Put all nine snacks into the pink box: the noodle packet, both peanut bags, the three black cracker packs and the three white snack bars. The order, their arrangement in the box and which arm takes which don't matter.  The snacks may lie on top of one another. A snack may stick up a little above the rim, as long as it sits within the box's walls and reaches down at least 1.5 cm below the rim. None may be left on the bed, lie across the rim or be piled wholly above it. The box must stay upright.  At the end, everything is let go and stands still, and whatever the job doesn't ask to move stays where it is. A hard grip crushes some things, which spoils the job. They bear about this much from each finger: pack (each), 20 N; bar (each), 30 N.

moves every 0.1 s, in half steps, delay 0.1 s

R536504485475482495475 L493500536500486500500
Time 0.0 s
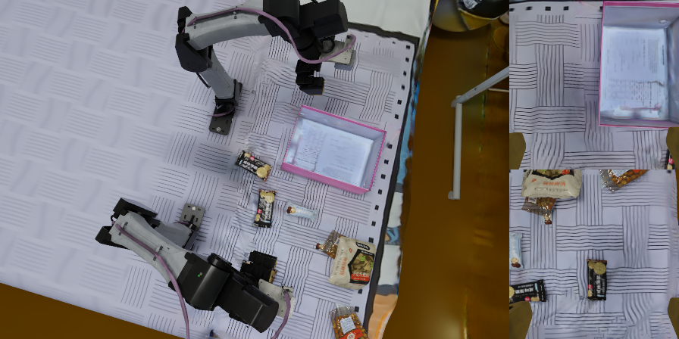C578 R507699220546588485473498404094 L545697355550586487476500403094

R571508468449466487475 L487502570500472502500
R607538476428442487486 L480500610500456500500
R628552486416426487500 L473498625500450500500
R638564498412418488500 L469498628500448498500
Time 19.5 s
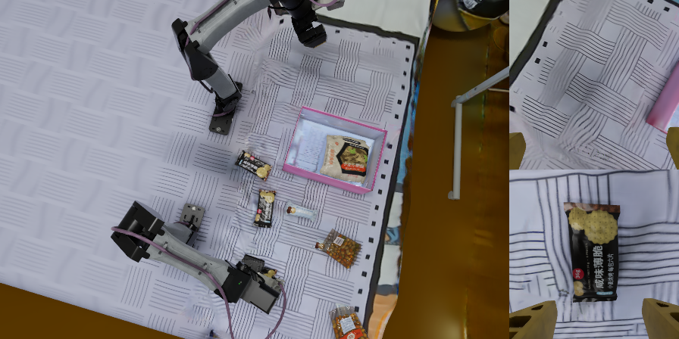C578 R498755221517599496470501405059 L539697391550586513527499404094

R517518491497502494507
R535534483493502487507
R537554483494502489505
R536566485496502491500
R528570489497502494500
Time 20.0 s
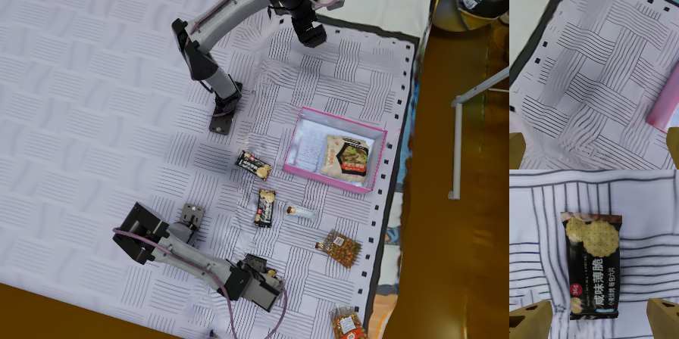C578 R500761220520598494470500404065 L539697391550586513527499404094

R525568491499504496500
R512556498500502502500
R499546504503502506500
R496528503503502506500
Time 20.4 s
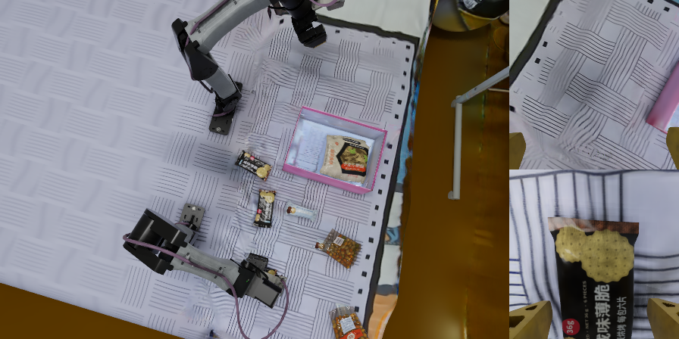C578 R501772221518598496472501404066 L539697391550586513527499404094

R498516500
R502510498
R502506498
R502506498
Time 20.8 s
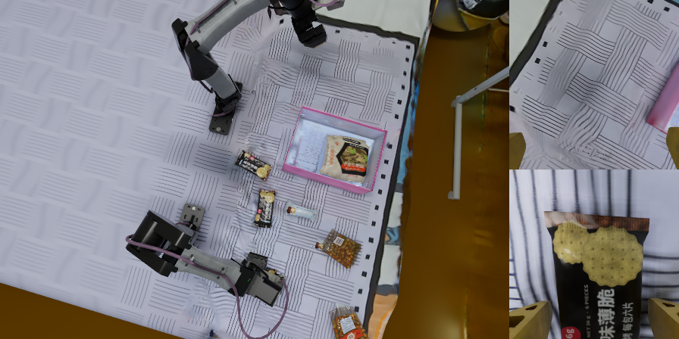C578 R501773221517598496472501404066 L539697391550586513527499404094

R500508498
R500506498
hold
hold
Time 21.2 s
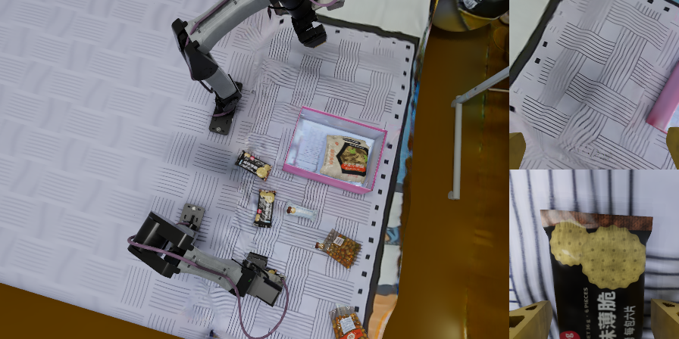C578 R501774221516599497471502404066 L539697391550586513527499404094

hold
hold
hold
R502498498500502500495
R502498498500502498495
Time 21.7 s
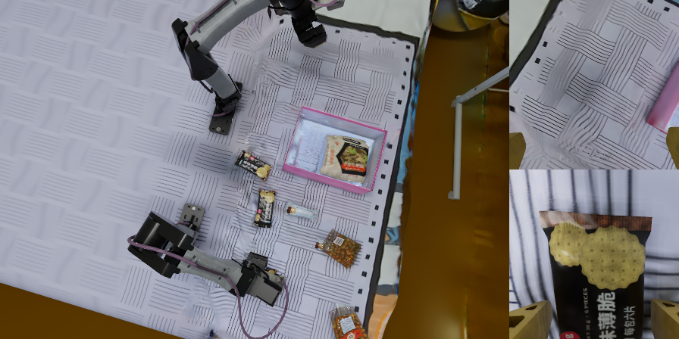C578 R501774221516599497470502405065 L539697391550586513527499404094

R502498498500500500495
R502498500500500500495
R502498500500500500495
R502498500500500500495
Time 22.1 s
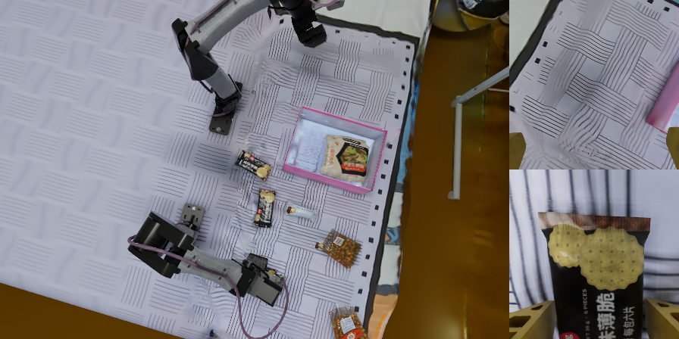C578 R501774221516599496470502405058 L539697391550586513527499404094

R502498500500500500495
R502498500500500500495
R500498500500500500495
R500498500500500500495
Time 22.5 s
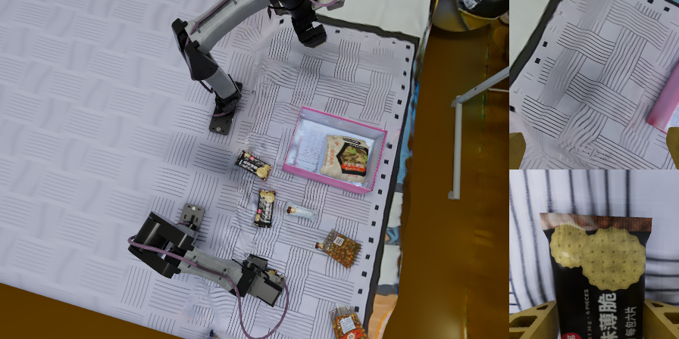C578 R501774221516599496470501405052 L539697391550586513527499404094

R500498500500500500495
R500498500500500500495
hold
R476468513504506511508
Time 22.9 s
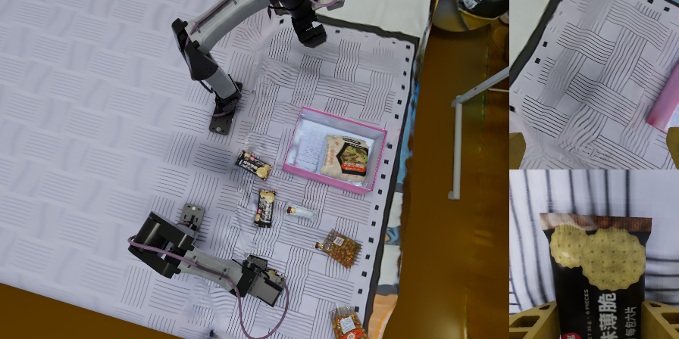C578 R501774221516599497470502405050 L539697391550586513527499404094

R451436523510510521500
R465390539506514519500
R482362554499514516500
R509358578496514509500
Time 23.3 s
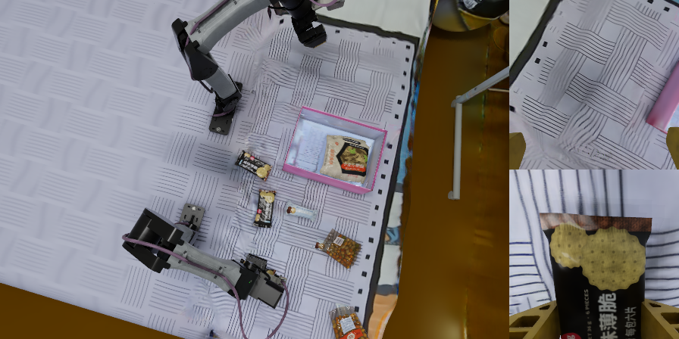C578 R501760225512599498466502406050 L539697391550586513527499404094

R521368588495514507500
R534394606496516503500
R550414615498516498500
R573448629502516491500
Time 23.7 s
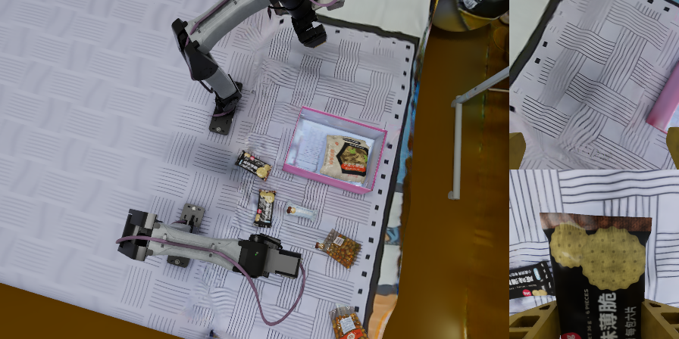C578 R511738243517598497467503405050 L539697391550586513527499404094

R593474635505516485500
R591492638505514485500
R591498638503514483500
R587498636501512486500
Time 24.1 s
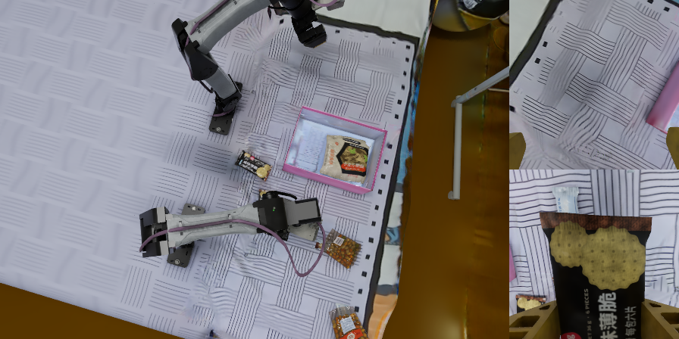C578 R523735265520598500468507405050 L539697391550586513527499404094

R584500633502512487500
R580502632500510490500
R575504628499510492500
R575504630499508492500
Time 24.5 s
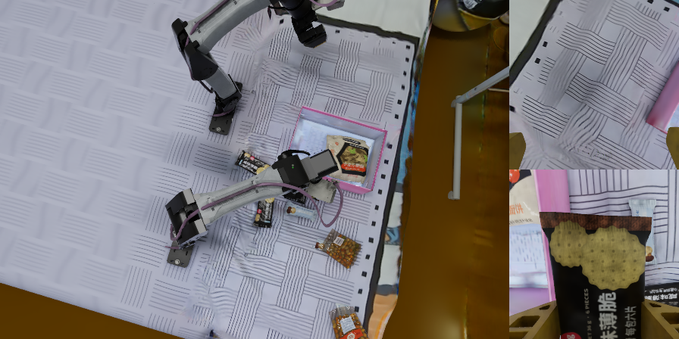C578 R536736289524597503468511406050 L539697391550586513527499404094

R576504632498506490500
R577534630502506489500
R577562628504504487500
R541614580496502499500
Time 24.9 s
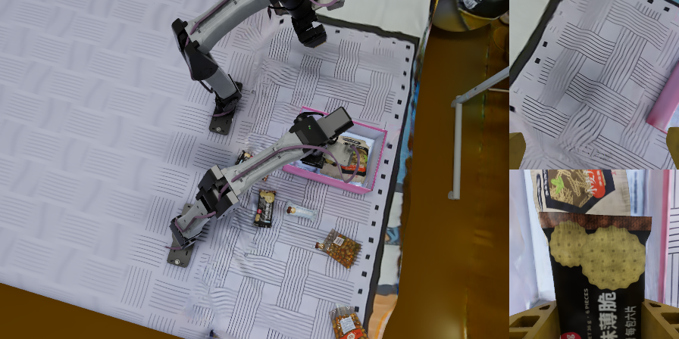C578 R550739317530595507470517406050 L539697391550586513527499404094

R516646540489498508500
R493646503486498513500
R486636492484500513500
R481612487484500513500
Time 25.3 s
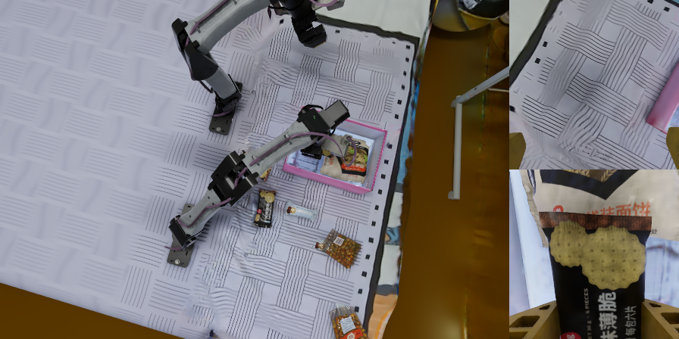C578 R549761322521598502470509405050 L539697391550586513527499404094

R481594483484498513500
R485562485487498508500
R490538490491498504500
R497522493494498501500
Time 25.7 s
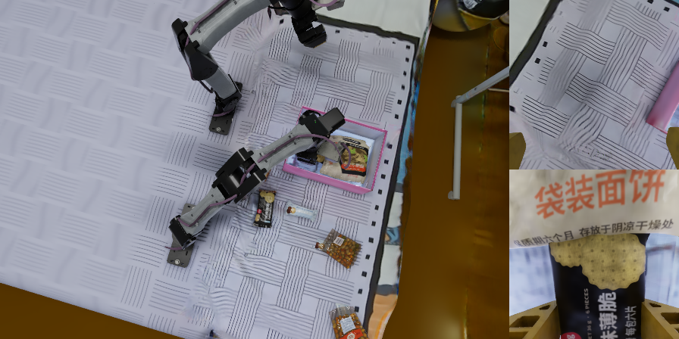C578 R547770320516599498470503405050 L539697391550586513527499404094

R497520493494498499500
R497520493494498501500
R495520493494498501500
R497516493494500501500
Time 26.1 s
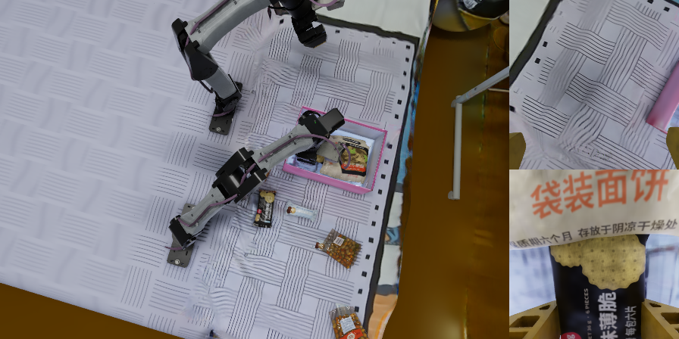C578 R547771320516599498470503405050 L539697391550586513527499404094

R497514493494500501500
R499508496
R499504496
hold
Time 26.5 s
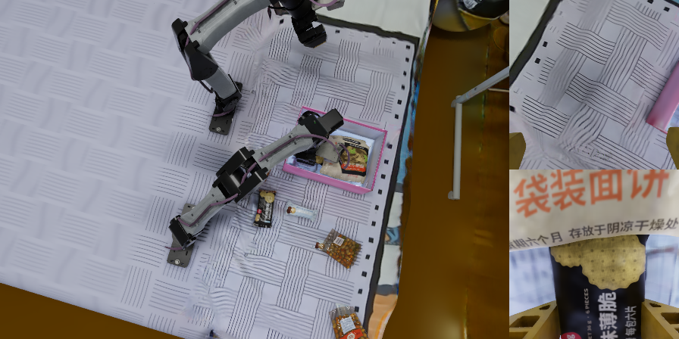C578 R547772319515599496470501405050 L539697391550586513527499404094

hold
hold
R500500500500500500514
R500500500500500500511
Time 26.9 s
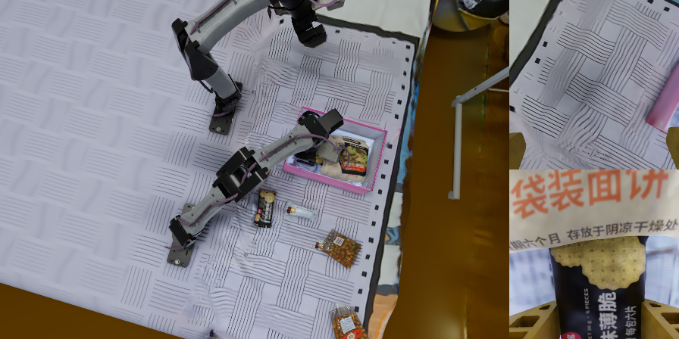C578 R547772319516599496470501405052 L539697391550586513527499404094

R500500502500500500506
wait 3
R506472497501498496500
R509444492501496494500
R528396495508496486500
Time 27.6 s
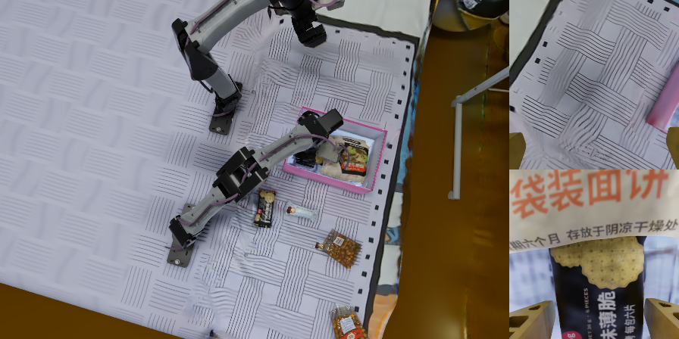C578 R547772319515599495470500405061 L539697391550586513527499404094

R545348500514496477500
R561310509522494465500
R564292504527492460500
R532320455519492472500
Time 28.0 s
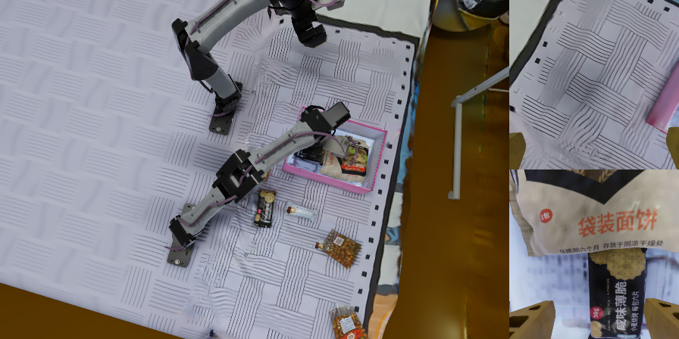C578 R553758322524597501473508404061 L539697391550586513527499404094

R497358411513490485500
R454410366501492504500
R430446346494492513500
R428466347493490516500
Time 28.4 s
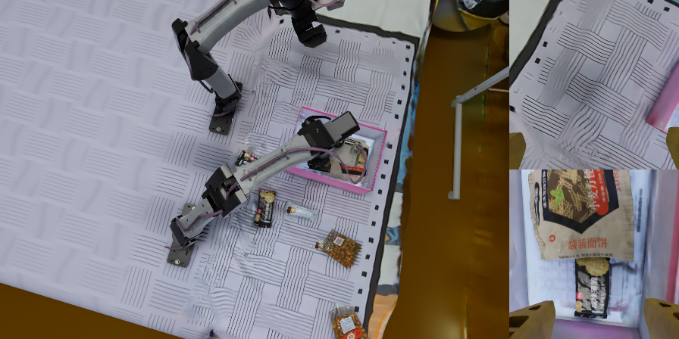C578 R553741307529595504475512404061 L539697391550586513527499404094

R430474354492488514500
R447490368493490507500
R459508378496492501500
R473536413501496496500
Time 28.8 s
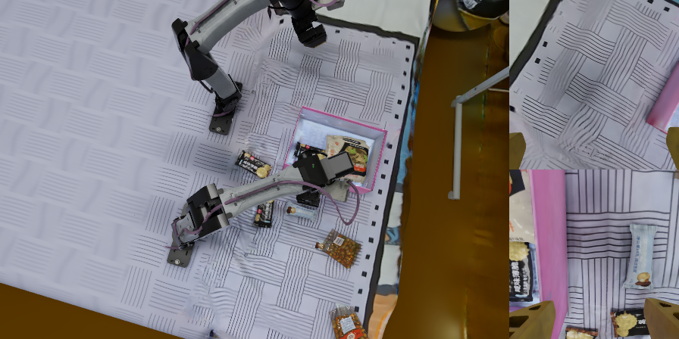C578 R542742282519598497475502403061 L539697391550586513527499404094

R489554443506498489500
R489554474507500493500
R486546488506502497500
R496512501507500495500
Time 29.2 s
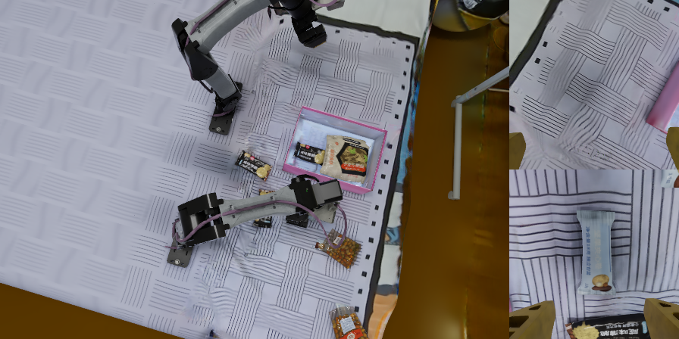C578 R535755270513599494474497404061 L539697391550586513527499404094

R505492503506500491500
R507482507506500491500
R505482505507500493500
R501482504507500493500
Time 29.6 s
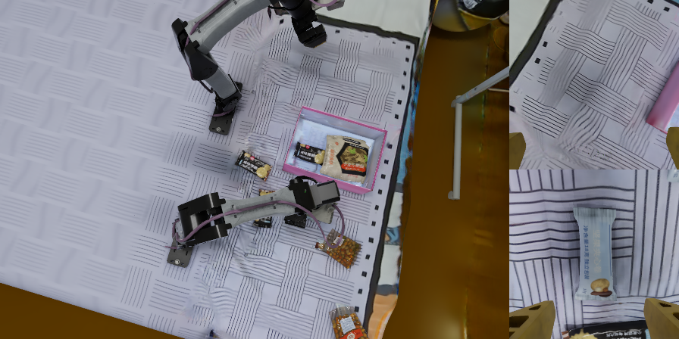C578 R535757270513599494474498404061 L539697391550586513527499404094

R500482502507500495500
R501482504505500495500
R503482504505500495500
R502490502
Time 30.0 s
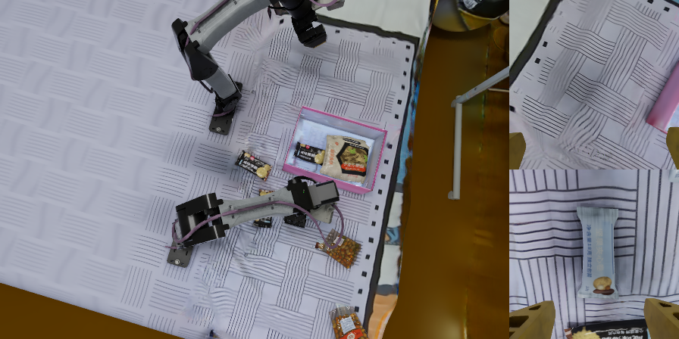C578 R535756271515599496474500403061 L539697391550586513527499404094

R502496500
hold
hold
hold
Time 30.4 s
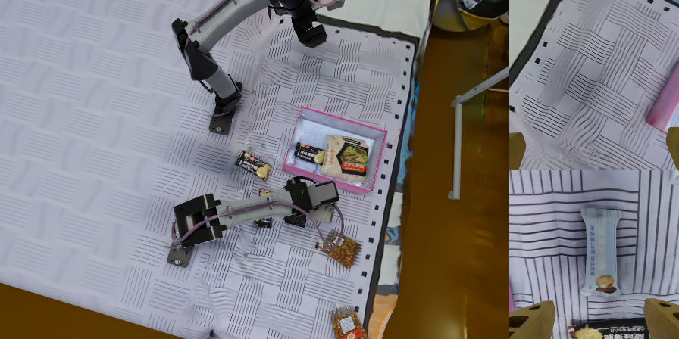C578 R535755271516599497474502404061 L539697391550586513527499404094

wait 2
R518528497501498494495
R533554494502496487495
R531572494502498489495
R528576497501500494495
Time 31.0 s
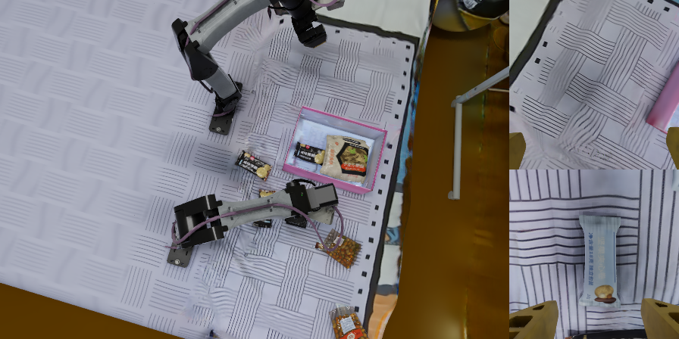C578 R536758270519598498474503403057 L539697391550586513527499404094

R522578500500500498495
R516578501500500502495
R501570496499500506495
R491560494498502511495
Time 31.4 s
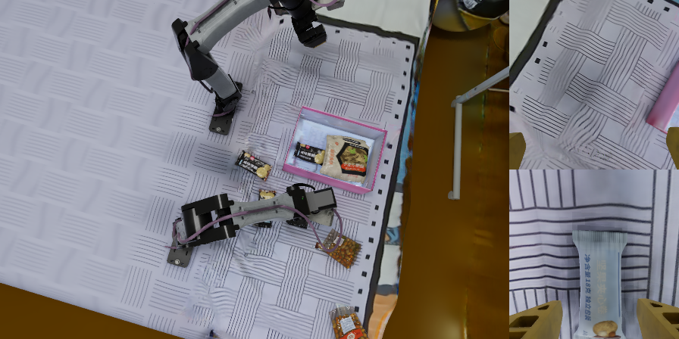C578 R539769269521598498474504403050 L539697391550586513527499404094

R489544496498500511495
R494532499498500509495
R494526499497500507495
R496524499499500506495
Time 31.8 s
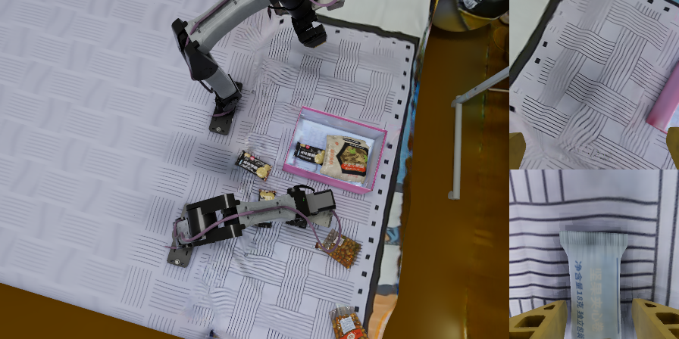C578 R538772269519598498474503403044 L539697391550586513527499404094

R496522499499500506495
R494522499497500507495
R494520499499500506495
R496512499498500502495
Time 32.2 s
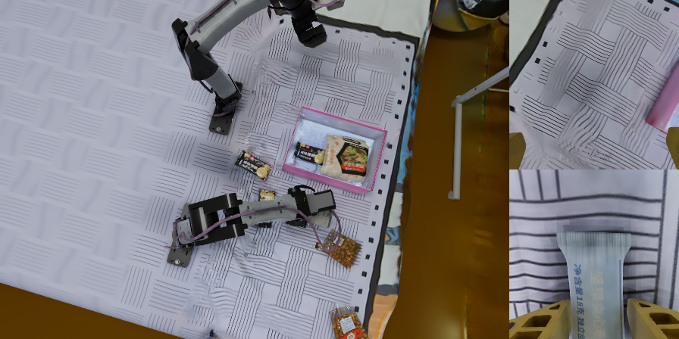C578 R538774269517599497474502403037 L539697391550586513527499404094

R498504500500500500495
R500502500500500500495
R498502500500500500495
R498502500500500500495
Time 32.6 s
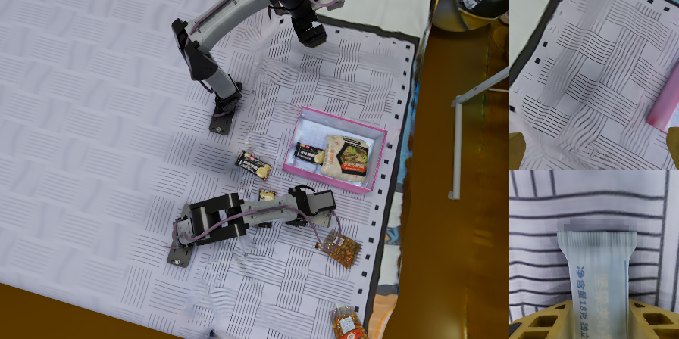C578 R538774269517599497474501403031 L539697391550586513527499404094

R498502500500500500495
R498502500500500500495
R498502500500500502495
R498502500500500500495
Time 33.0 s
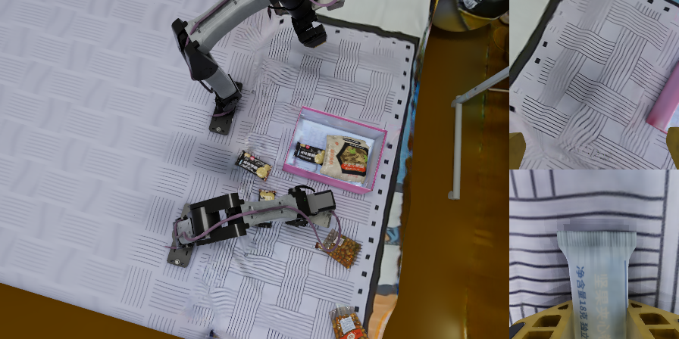C578 R538774269517599497474501403028 L539697391550586513527499404094

R475470497498500513506
R449438491496500523500
R450382493498504523500
R460332495501508516500
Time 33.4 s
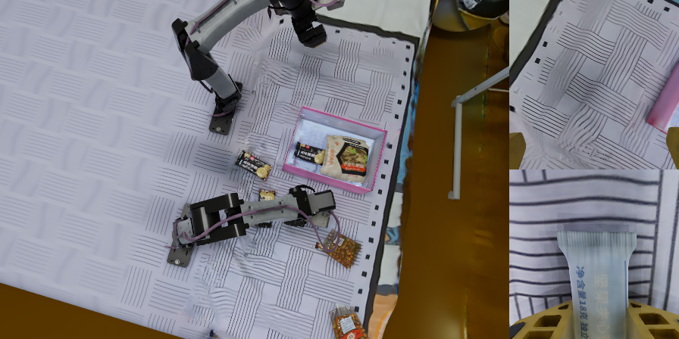C578 R533772268507600495474497403028 L539697391550586513527499404094

R502302530508512499500
R521304559512514490500
R535362609520514486500
R543416651525510483500
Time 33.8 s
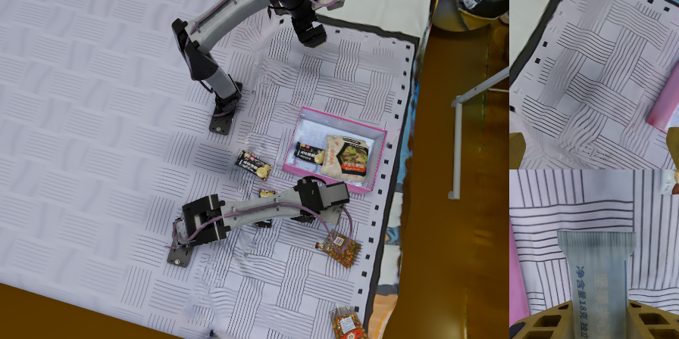C578 R539746273515599500470504405028 L539697391550586513527499404094

R538472668525508491500
R537496666522510496500
R538496658519512494500
R539484653519512492500
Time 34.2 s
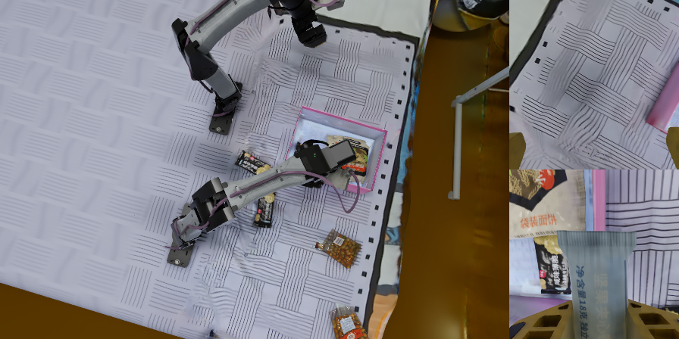C578 R546742300519598510471516406028 L539697391550586513527499404094

R536496650517510491500
R533514644513508493500
R511568602501506506500
R494610564489504516500
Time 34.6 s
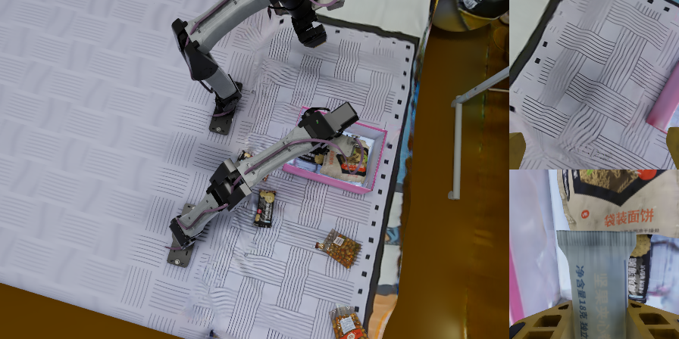C578 R552747328523595519472525407028 L539697391550586513527499404094

R479622526482504524500
R479610516482502522500
R490574514488502512500
R499546518493500503500
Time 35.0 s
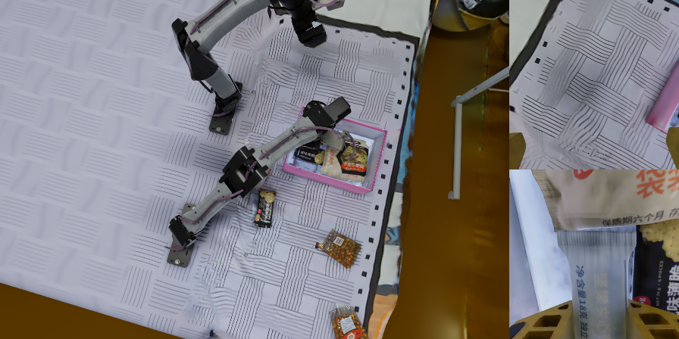C578 R549768331510599510470512406028 L539697391550586513527499404094

R503512518
R500502510
R499496504
R498496502
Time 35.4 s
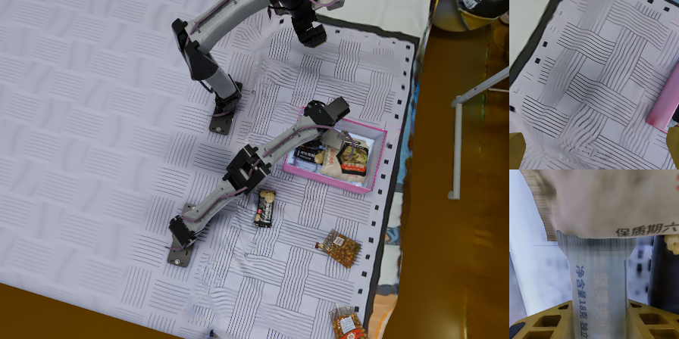C578 R549772333509599509470511405028 L539697391550586513527499404094

R498496502
R498496502
R500496502
R500496502
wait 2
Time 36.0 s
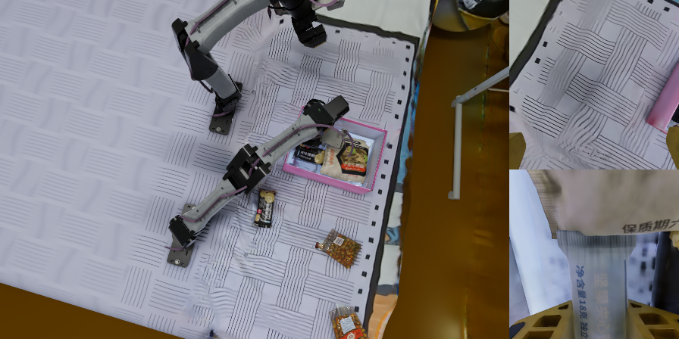C578 R549772334510599508470511405028 L539697391550586513527499404094

hold
hold
hold
hold
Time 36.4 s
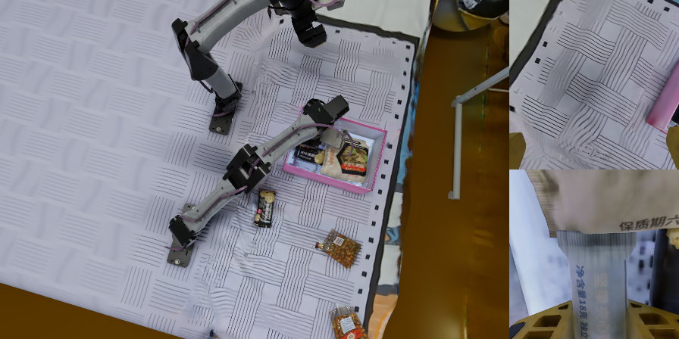C578 R549771334510599508470510405028 L539697391550586513527499404094

R502500500502500500514
R502500500502500500511
R500500500502500500506
hold
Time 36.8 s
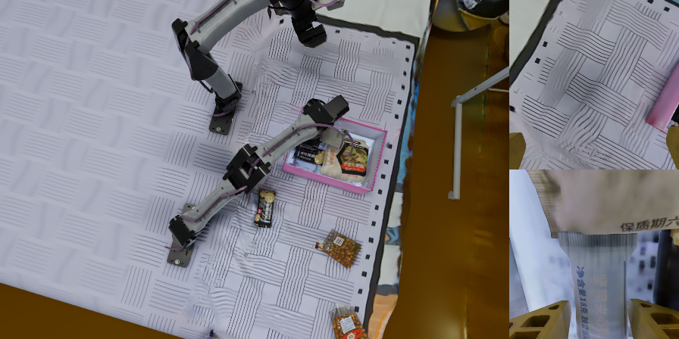C578 R549771334510599508470510405039 L539697391550586513527499404094

hold
hold
R505462505507500493500
R512428512513500485500
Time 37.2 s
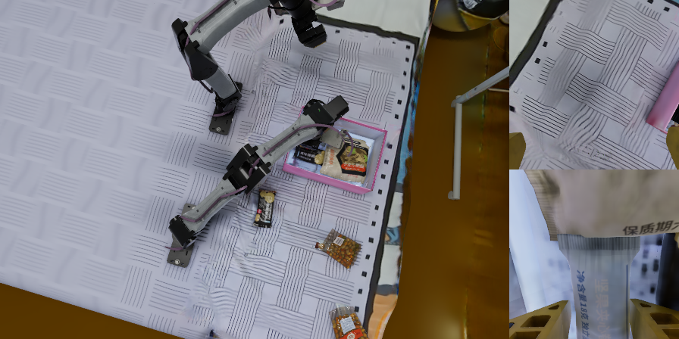C578 R549772334510599508470511405039 L539697391550586513527499404094

R509374504518498476500
R508328499521496470500
R508310456514498469500
R513318418505498473500
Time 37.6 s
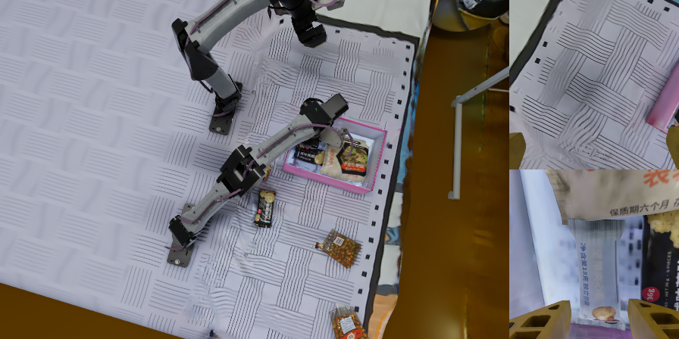C578 R548760333516598512471516406039 L539697391550586513527499404094

R518380366489504484500
R525438330477510496500
R526484316470514504500
R527496322470512504500
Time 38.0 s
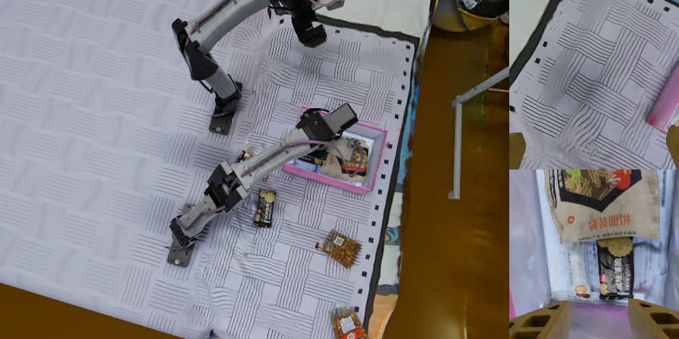C578 R551741314525596510468517407039 L539697391550586513527499404094

R538488334475510497500
R552476342477510488500
R556476343482508479500
R555484341485508476500
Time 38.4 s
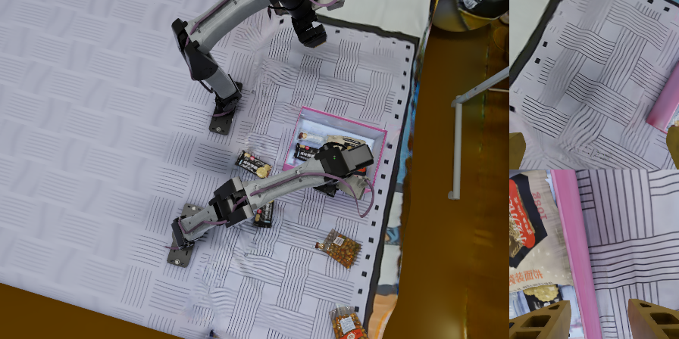C578 R559745283522597493457504410039 L539697391550586513527499404094

R546496345487508476500
R547498351489508474500
R539502371490506478500
R536502387492504479500
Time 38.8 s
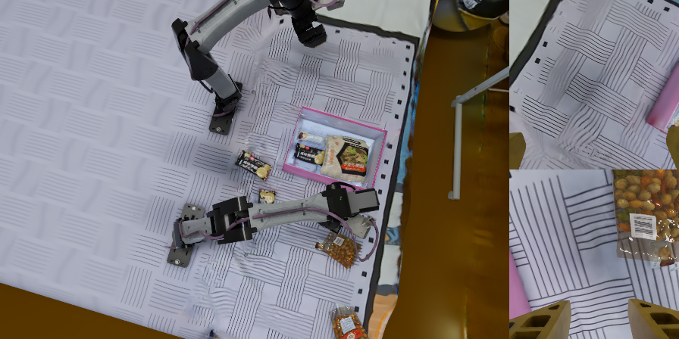C578 R561751258524596486449500414039 L539697391550586513527499404094

R523498416495506485500
R508496435496508491500
R505482464498504490500
R509474484498500490500
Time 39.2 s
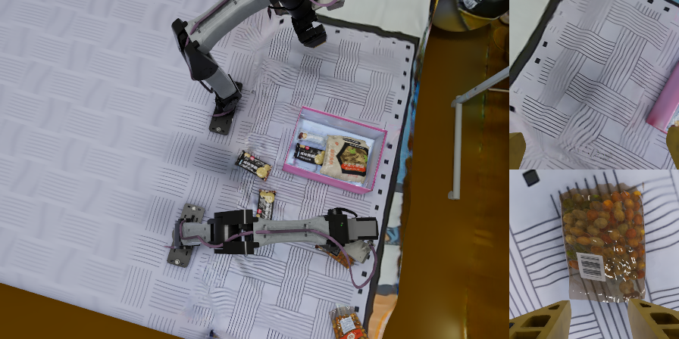C578 R562755246524596484445499416039 L539697391550586513527499404094

R511470494498498488500
R511466496498498488500
R511468496498498488500
R509468496498498490500
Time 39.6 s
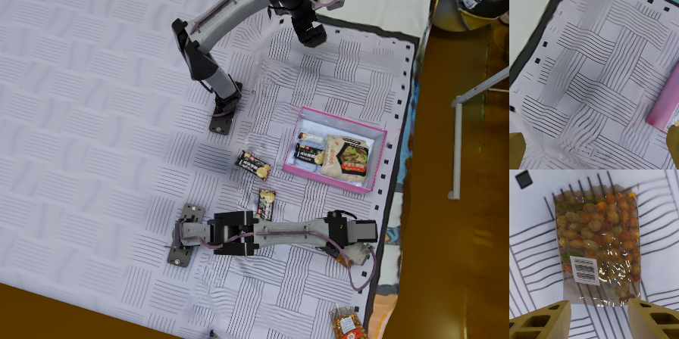C578 R562755245524596484445500416039 L539697391550586513527499404094

R509472496499500492500
R506482497
R506492497
R504496497
